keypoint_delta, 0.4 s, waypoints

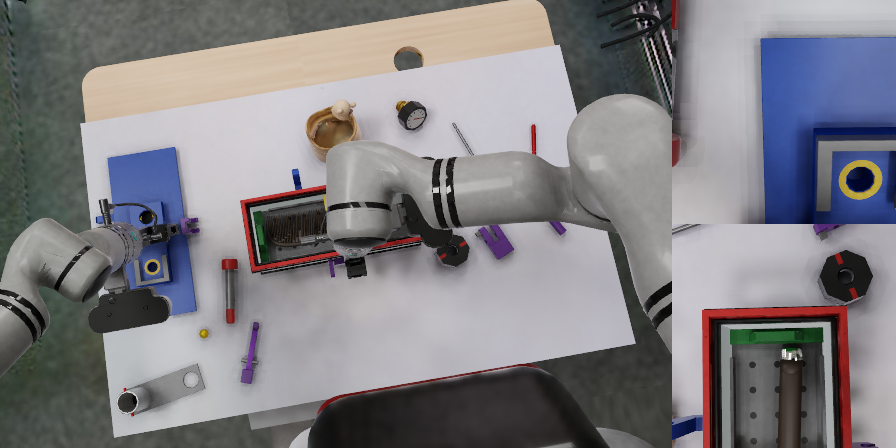R 20 862 122, 0 100 1, 18 1 -98, 12. L -288 954 160, -5 96 26, -99 0 -17, 62. Camera 984, 0 98 18, 100 0 0

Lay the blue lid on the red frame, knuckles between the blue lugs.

R500500500501500496499500505 L500501501553501508447501490
